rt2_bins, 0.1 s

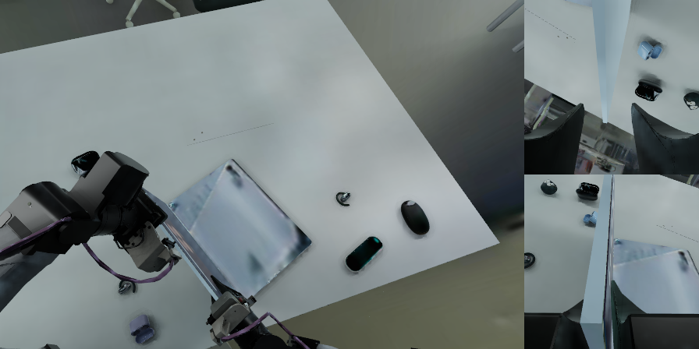R 186 78 186, 71 70 3, 69 -70 18, 6. L 318 234 274, 37 -13 -92, -65 67 -36, 45. Camera 64 -19 895, 47 0 -88, 4 -100 1

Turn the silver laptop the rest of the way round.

0 128 128 128 128 128 128 255 129 127 119 125 141 125 145
